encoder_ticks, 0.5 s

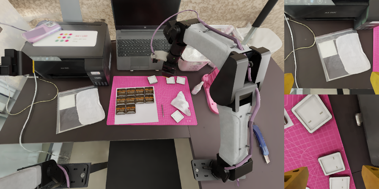R joints 17 136 125 -72 -3 -55, 464 -154 88, 9 9 -99, 95 -30 6, 63. L joints 13 78 97 -81 5 11, 285 358 313, 47 2 -88, 2 -100 -1, 94. Camera 56 0 562, 48 -3 -88, -3 -100 2
2247,3601,3473,1223,2009,1420,63,2191,2936,3150,1125,2105,2167,94

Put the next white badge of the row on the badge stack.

2223,3615,3427,1227,1998,1224,64,2191,2936,3150,1125,2105,2167,94
